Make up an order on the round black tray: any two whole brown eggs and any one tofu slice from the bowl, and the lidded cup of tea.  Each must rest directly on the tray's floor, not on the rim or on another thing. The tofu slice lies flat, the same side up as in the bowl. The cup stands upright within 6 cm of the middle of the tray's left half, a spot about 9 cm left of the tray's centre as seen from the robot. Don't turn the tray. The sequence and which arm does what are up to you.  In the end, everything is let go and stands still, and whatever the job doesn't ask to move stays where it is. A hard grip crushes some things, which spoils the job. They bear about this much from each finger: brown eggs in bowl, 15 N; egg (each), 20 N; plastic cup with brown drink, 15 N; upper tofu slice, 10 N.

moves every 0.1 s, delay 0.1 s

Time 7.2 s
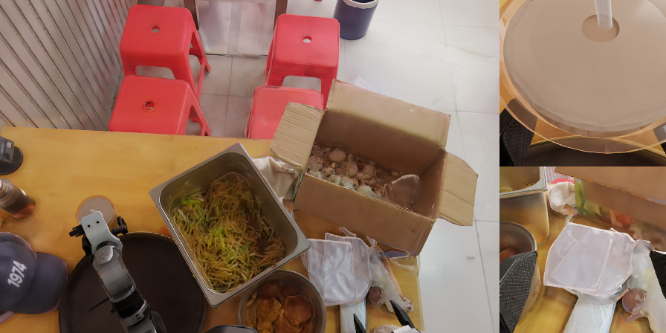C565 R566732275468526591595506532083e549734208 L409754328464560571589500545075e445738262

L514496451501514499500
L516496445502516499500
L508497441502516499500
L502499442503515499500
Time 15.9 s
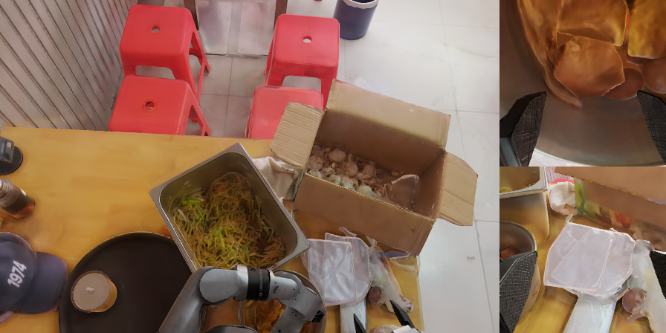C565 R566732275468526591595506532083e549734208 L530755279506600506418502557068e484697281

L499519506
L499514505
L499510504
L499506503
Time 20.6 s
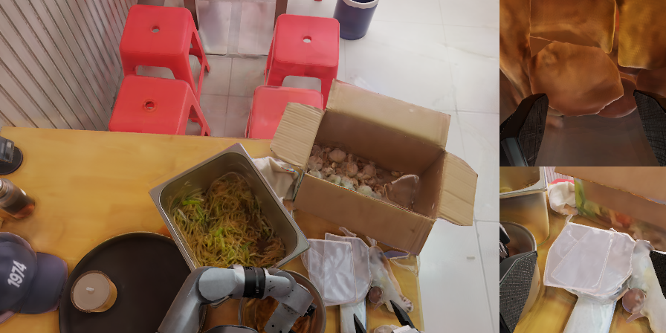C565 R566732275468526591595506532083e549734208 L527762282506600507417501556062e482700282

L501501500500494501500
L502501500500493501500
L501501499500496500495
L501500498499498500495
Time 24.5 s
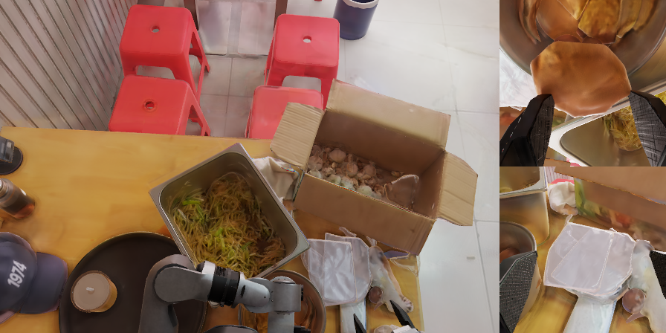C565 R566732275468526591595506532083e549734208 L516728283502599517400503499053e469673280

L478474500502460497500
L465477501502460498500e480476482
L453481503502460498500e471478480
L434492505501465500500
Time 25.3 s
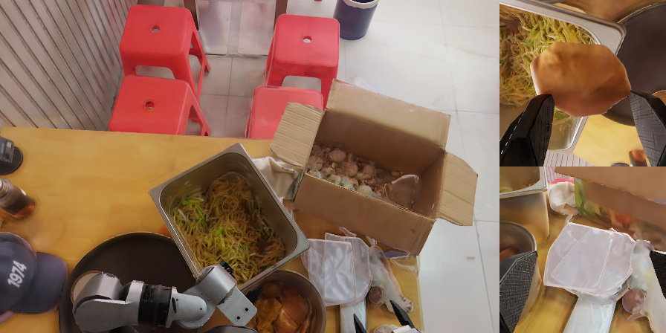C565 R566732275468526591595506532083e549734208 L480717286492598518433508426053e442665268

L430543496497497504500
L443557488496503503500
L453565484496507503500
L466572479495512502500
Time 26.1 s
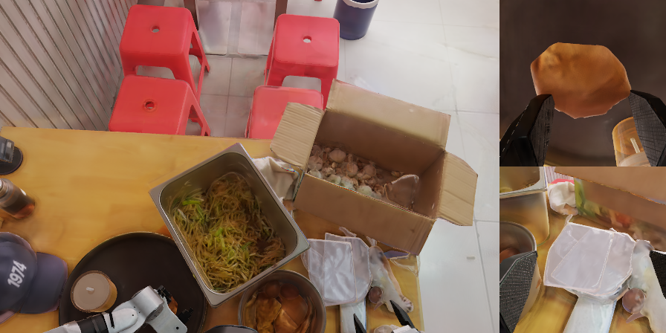C565 R566732275468526591595506532083e549734208 L448756277494600507430501428053e417687252

L493541494499505501500
L497527498e502512517
L496515499e499511506
L498504504503500500511
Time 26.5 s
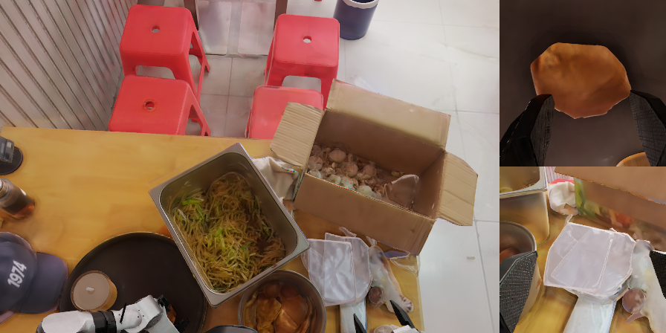C565 R566732275468526591595506532083e549734208 L445770274493600504427498432053e419690258

L501500506503502500511
L500501500500501501507
L500502498
L499502497
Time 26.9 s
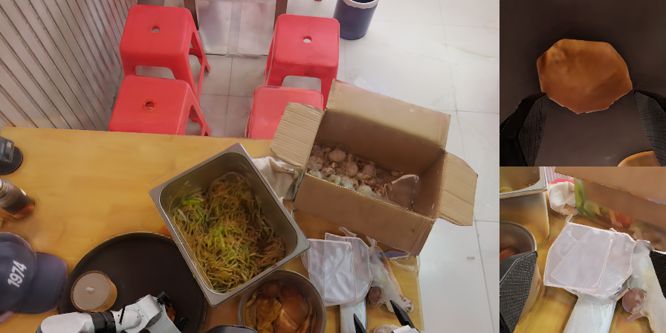C565 R566732275468526591595506532083e549734208 L445769276494600507427501432063e418691258

L499502496
L500502496
L500502496
L500501498
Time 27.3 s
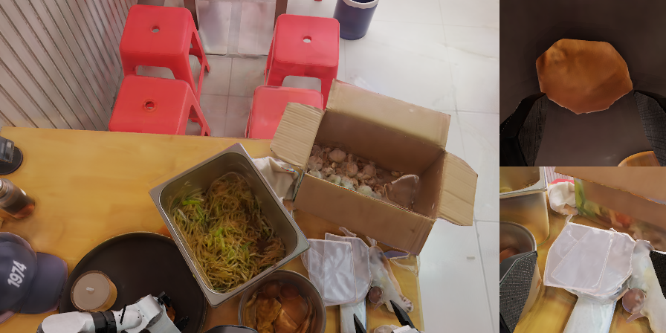C565 R566732275468526591595506532083e549734208 L445770276493599507427500432063e418691258

hold
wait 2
L500493500
L500485500
L505467502500503498500
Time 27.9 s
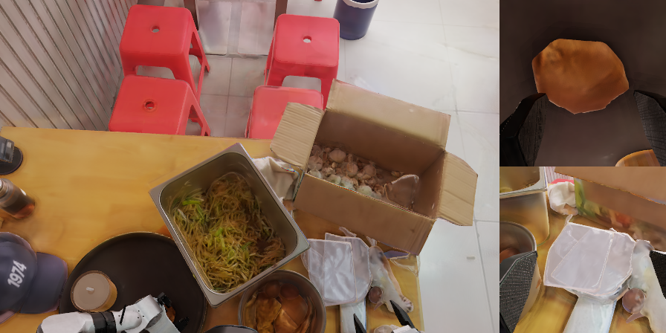C565 R566732275468526591595506532083e549734208 L444769276492599507427499432063e418691256

L511454504500506496500
L521440508499511492500
L529434509497516490500
L537431512498518489500
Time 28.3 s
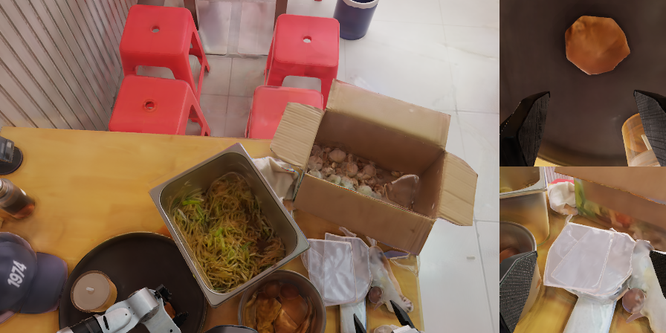C565 R566732275468526591595506532083e549734208 L448752279498599510422504438063e417687248

L540431513498517489500
L553440511498515488500
L563449510499512488500
L574467505499507488493
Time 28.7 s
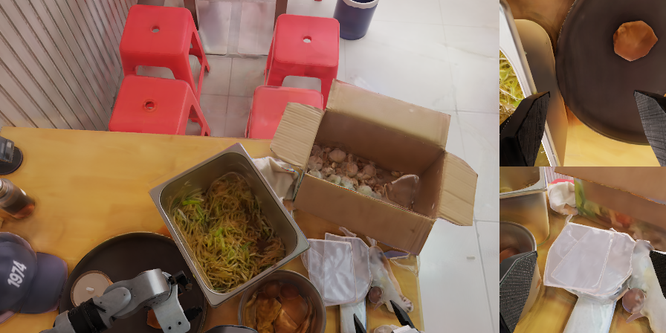C565 R566732275468526591595506532083e549734208 L464730283510599507410512457063e421682255

L579479504500502489493e540481553
L582491502501499490492e551487554
L584493504502497489495
L579502507508497494494
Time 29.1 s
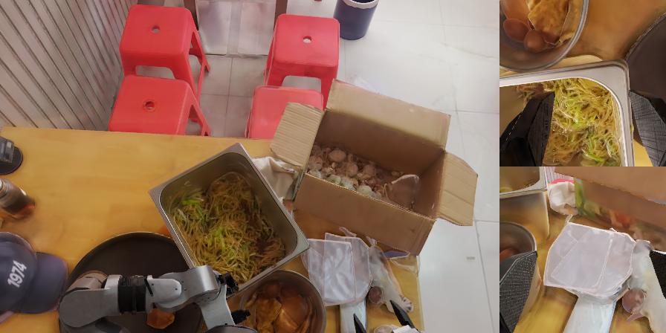C565 R566732275468526591595506532083e549734208 L491726281518598503408518466054e437675272

L573514510511497499500
L553532514518497509500
L534545518523496516500e584515503
L517544521525496517500e571521495
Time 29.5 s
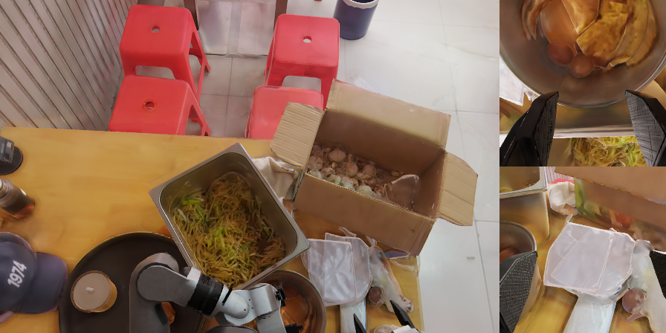C565 R566732275468526591595506532083e549734208 L513736279511598515405515471049e466674280

L511538521524496515500
L506524520518496510500
L504515515512496506500
L503504513507496501500
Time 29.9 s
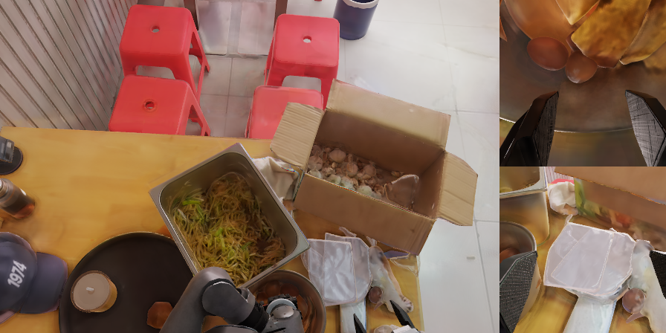C565 R566732275468526591595506532083e549734208 L516750282492592538403503474049e487681276

L503500508504498499500
L504497506502498498500
L504497504
L504497504
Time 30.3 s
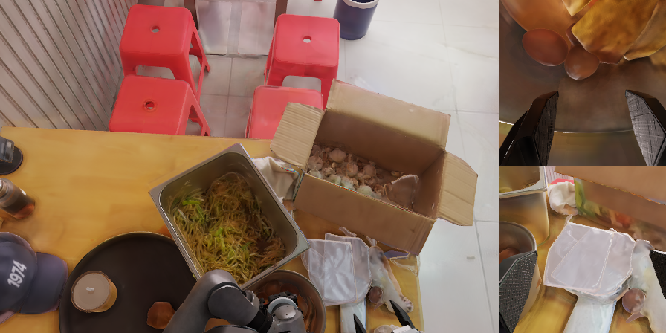C565 R566732275468526591595506532083e549734208 L516751284490590542404502473049e489682276

L504497503
L503498503
L502498501
L502499501
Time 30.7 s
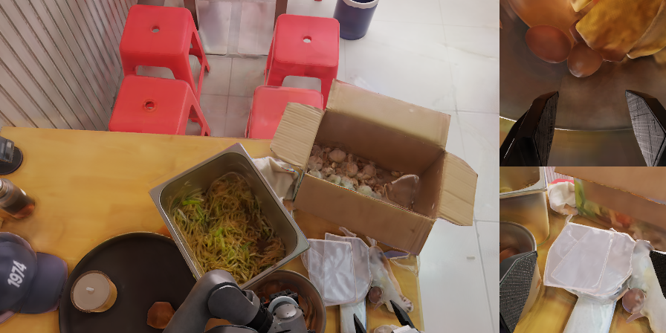C565 R566732275468526591595506532083e549734208 L516751285491590542404503472049e489682276

L501499500
hold
hold
hold
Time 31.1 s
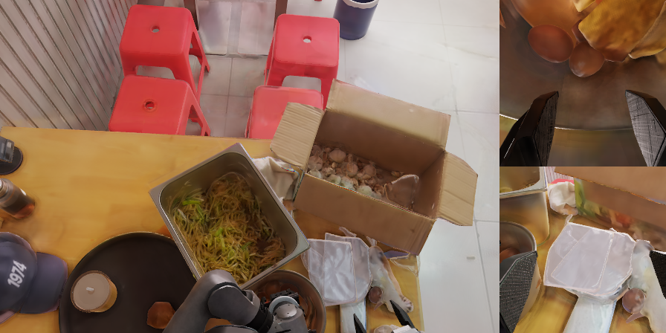C565 R566732275468526591595506532083e549734208 L517751285491590542404504472049e489683276

hold
L499504503
L499508505
L499518510
L499525513
L498526513
L498523513
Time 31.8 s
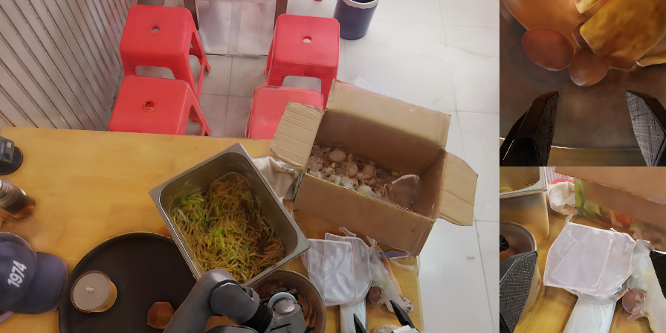C565 R566732275468526591595506532083e549734208 L516757288492591541404504471049e489687277

L498519511
L499517509
L499513507
L499510505
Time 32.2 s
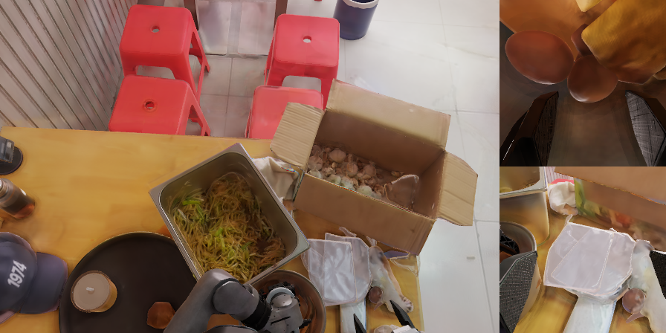C565 R566732275468526591595506532083e549734208 L516763291492591542404505471049e489691278

L499506502501501500495
L500504500500501500495
L500502499500501501494
L499502499500501501494
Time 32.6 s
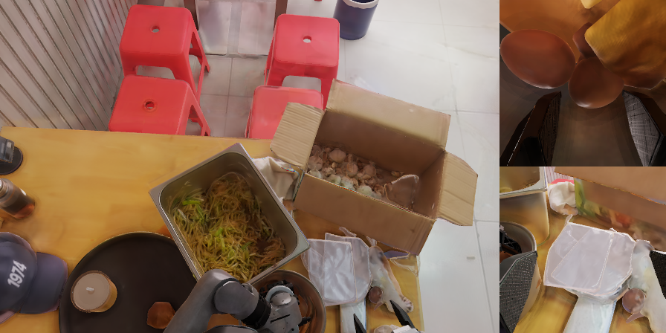C565 R566732275468526591595506532083e549734208 L516764292492590542404505471044e489693278

L499502499500501501494
L499502499500501501494
L500501499500501501494
L500501499499500500494
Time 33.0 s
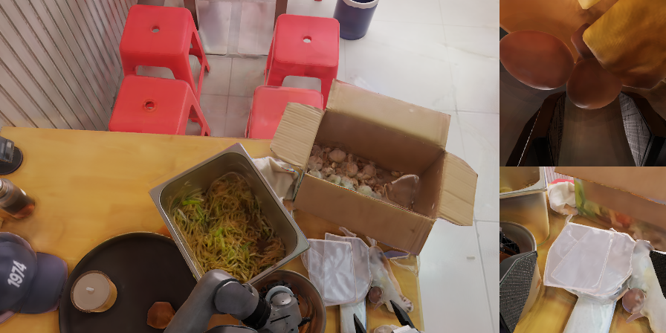C565 R566732275468526591595506532083e549734208 L516765292492590543404505471038e489693278

L500501499499500500495
L500501499499500500495
L500494499500500500507
L500487499
L499474495
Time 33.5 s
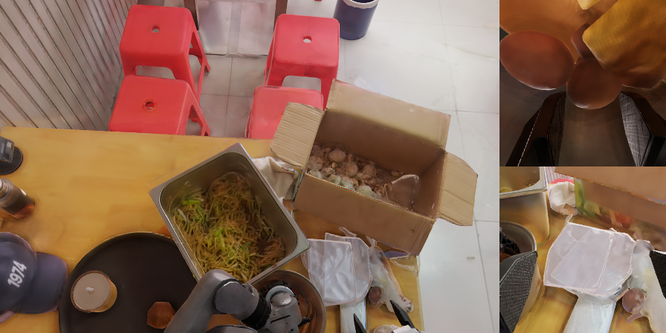C565 R566732275468526591595506532083e549734208 L516764292492590543404505472038e489691278

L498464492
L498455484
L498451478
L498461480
